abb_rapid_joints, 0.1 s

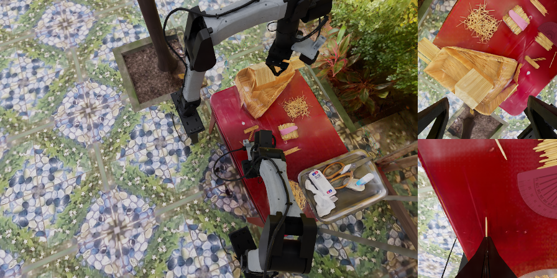R joints 63 108 68 -52 0 -17, 147 -25 22, -2 -3 -100, 98 -18 -1, 0. L joints -4 101 111 -90 10 45, 340 254 251, 15 -19 -97, -77 -64 1, 88. Camera -49 -45 876, 10 23 -97, 92 -39 0
T_ROB_R: MoveAbsJ [62.9,108.2,68.1,-51.8,0.1,-16.5], vmax, fine, tool0;
T_ROB_R: g_MoveTo 0.1;
T_ROB_L: MoveAbsJ [-4.5,101.2,111.2,-90.2,10.4,44.7], vmax, fine, tool0;
T_ROB_L: g_MoveTo 88.1;

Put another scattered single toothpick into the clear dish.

T_ROB_R: MoveAbsJ [61.1,104.3,70.0,-56.6,0.1,-18.1], vmax, fine, tool0;
T_ROB_R: g_MoveTo 0.0;
T_ROB_L: g_MoveTo 88.8;
